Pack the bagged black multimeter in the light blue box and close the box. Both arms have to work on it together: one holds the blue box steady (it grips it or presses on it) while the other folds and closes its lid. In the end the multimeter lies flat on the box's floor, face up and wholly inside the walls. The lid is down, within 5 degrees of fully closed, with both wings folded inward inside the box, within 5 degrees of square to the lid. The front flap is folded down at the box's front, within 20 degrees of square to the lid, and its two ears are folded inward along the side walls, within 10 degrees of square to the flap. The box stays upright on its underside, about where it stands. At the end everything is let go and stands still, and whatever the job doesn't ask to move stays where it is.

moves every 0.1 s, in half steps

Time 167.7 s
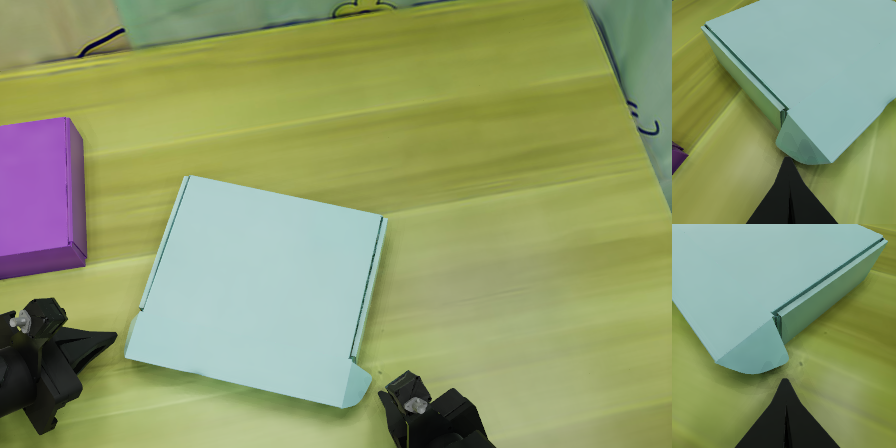C566 R511689287455559567582499557000e583660196 L444685301564557551562501422000e412656203

R470492516 L513514495
R468490516 L520512494
R479490514e486512517 L516510493
R481494512e492510519 L516508493
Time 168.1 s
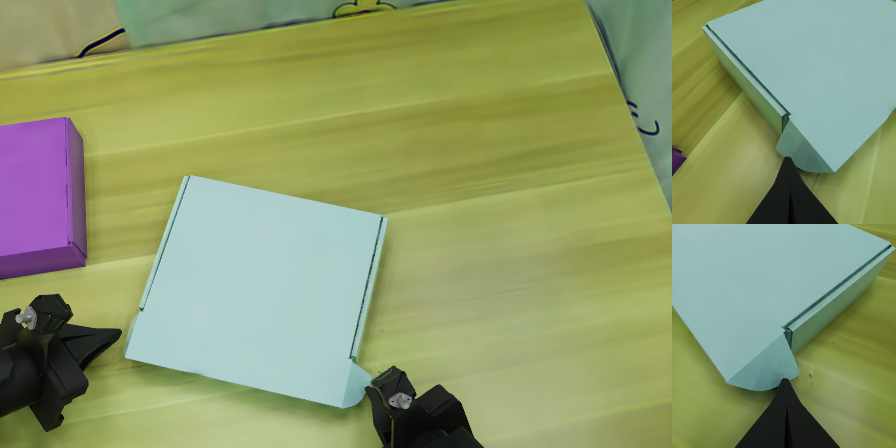C566 R507688288455558568583500556000e581661197 L445685302563557552563501423000e413657204

R477494511 L518508492
R479496514 L522510490
R481496514 L525510489
R481492512 L521512488
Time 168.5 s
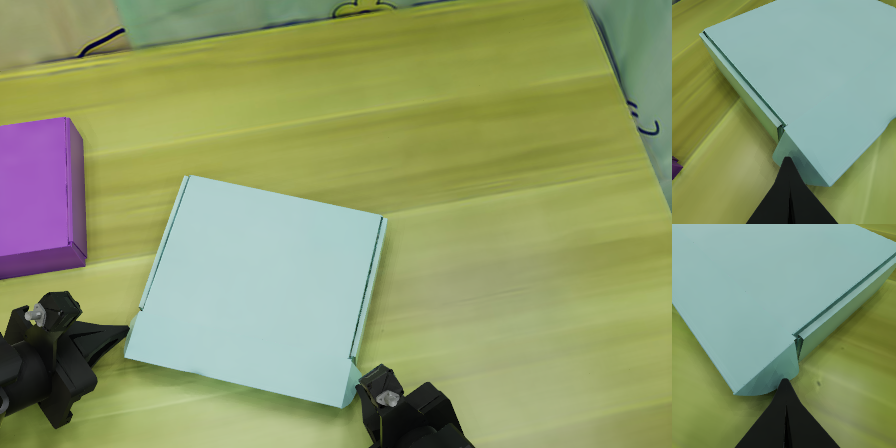C566 R505689288455558567582499557000e580662199 L447685302563557553563501423000e414658204

R485490511 L515514487
R488490510e493506513 L509514486
R490492510e495506513 L509514486
R490492510 L509514486
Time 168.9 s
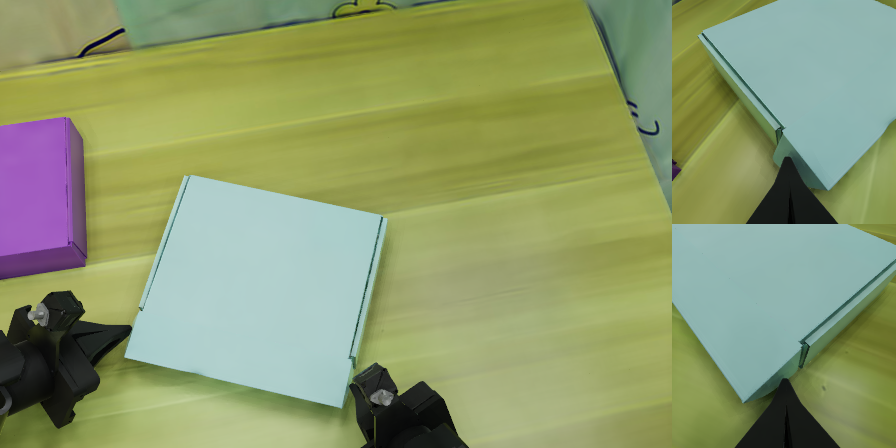C566 R504688288455558568583499556000e579663200 L448685302563557553563501423000e414658204

R494494511 L509514486
R496496507 L509512488
R499498506 L506506493
R499498504 L503502497
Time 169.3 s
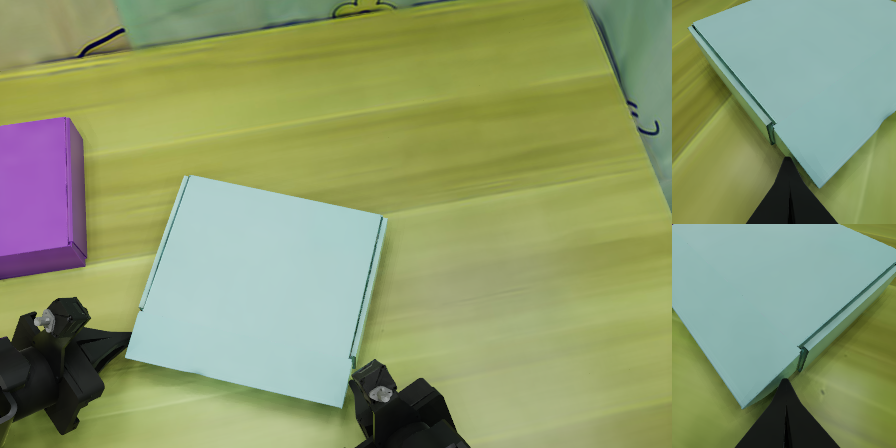C566 R503688289455558568583499556000e579663200 L448686301563558552563500423000e415658203

R497498503 L502502498
L502502498
L502500498
L502502498
L502500498
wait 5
R513496497 L487496501
R526492493 L472492506
R529458490 L470448508
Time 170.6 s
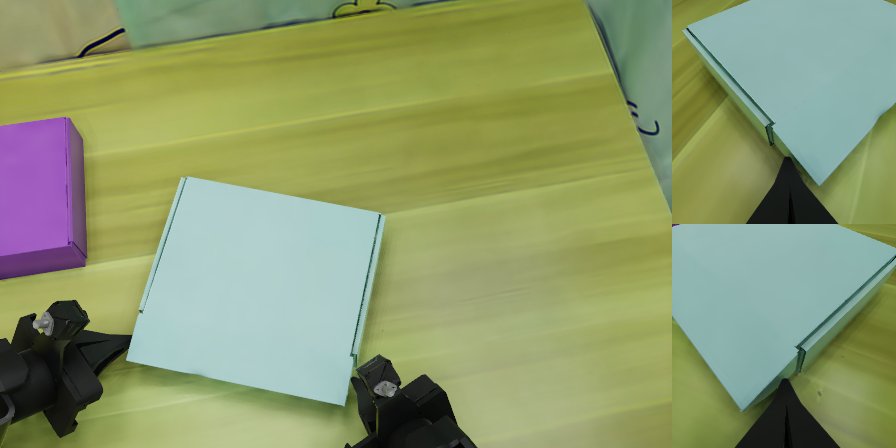C566 R504687290454558567583501556000e579663201 L448685300565557550562498422000e414657203

R527422489 L468408514
R504424493 L489426541504498511500
R487452495 L513454564506500511500
R475478491 L527474567505500505500
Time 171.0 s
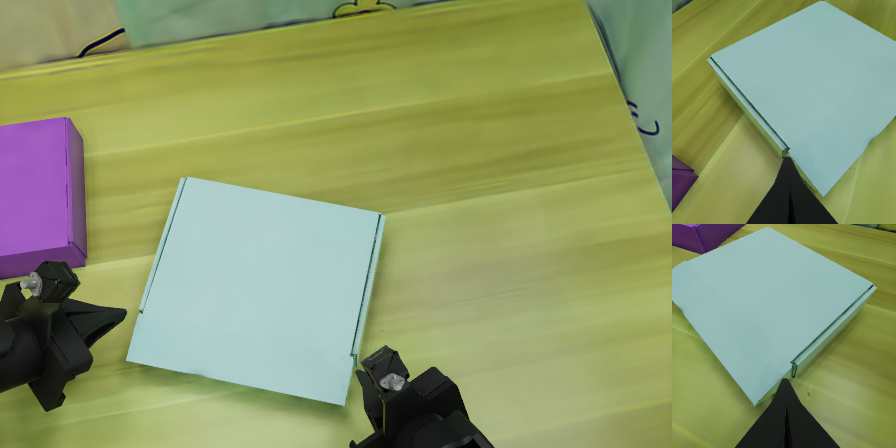C566 R504677289454558568583500556000e579663200 L450676305563560549562498422000e409655208

R477484493 L517482555
R478492495e489508512 L499492541501496504500
R478498499e494508517 L491498533501494504500
R476502497 L488502528501494504500
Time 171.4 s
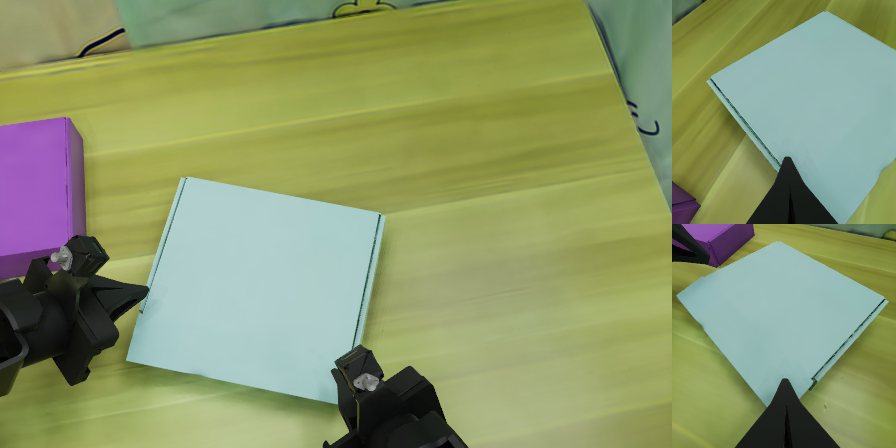C566 R499674289453556568583501556000e575665202 L454675309562561549562500421000e411656213

R485512495 L488502528
R487510493 L486500528
R487506495 L484498527
R488506497e504506517 L486500526
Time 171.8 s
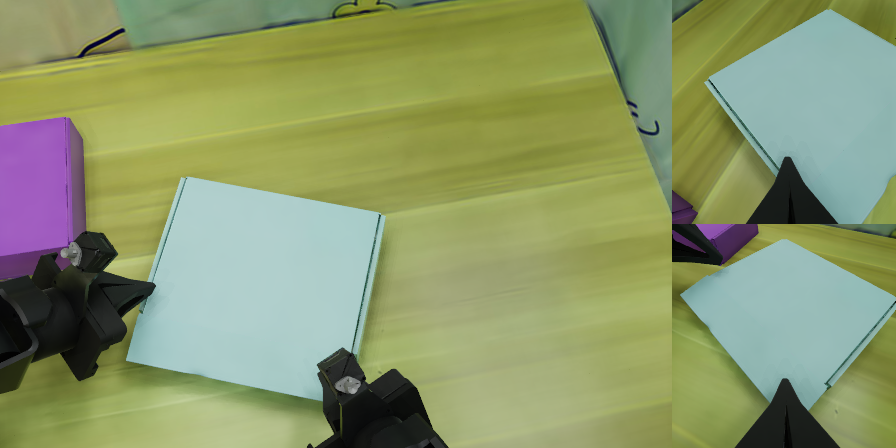C566 R496675288454557568583501555000e573665203 L455676311562561549562500422000e412657214

R486506497e506508522 L486500528500496502500
R491508494501494496500 L484496525
R506514493499496494500 L481494523
R509514494499498494500 L482494519
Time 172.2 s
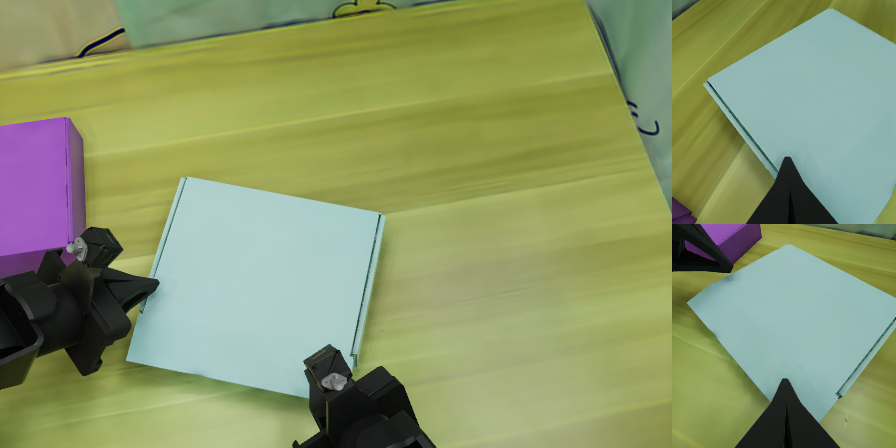C566 R493674289453556568583502556000e572666205 L455677312562562549562500421000e412657216

R509512494501498494500 L482494519
R509512494 L482494519
R509512494 L482494519
R507508495 L485494515
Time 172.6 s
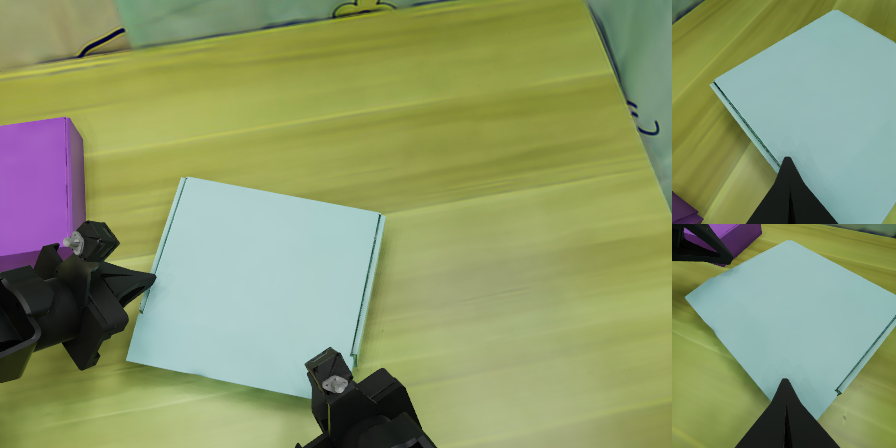C566 R494675288453557568583500556000e573666206 L454676313561562549562500422000e412657216

R505504497 L490496508
R503502497 L493500505
L495500503
L496498501
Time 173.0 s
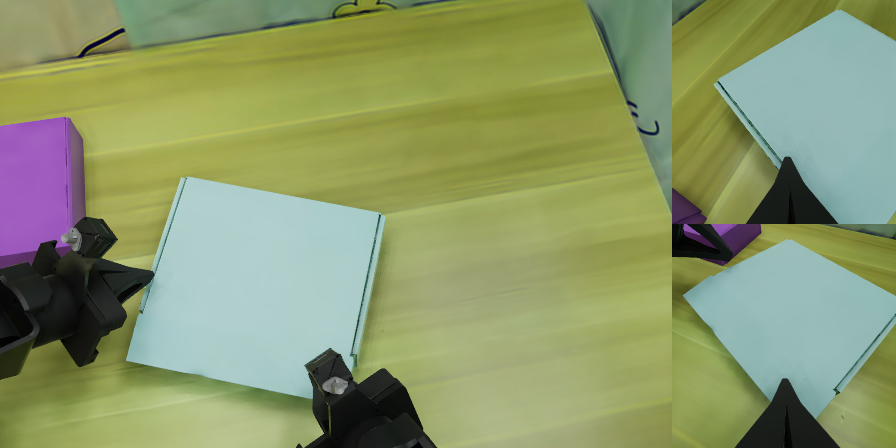C566 R494675288454557568582499557000e573666206 L454676314561562550563500422000e412657217

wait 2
L497506495500498500500
L494512491500494500500
R500518498 L497520487
R501536494500496500500 L503522484
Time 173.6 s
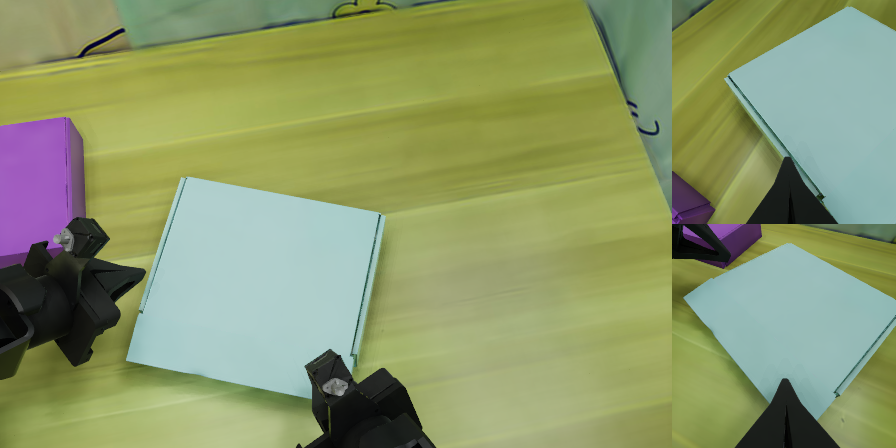C566 R494676289453555569582499557000e574666206 L452677314559562552565502424000e412657216

R504554493497494497500e530500514 L508526483
R507556495494496499500e529500516 L506526483
R500534498 L504526482
R500524510 L503520484
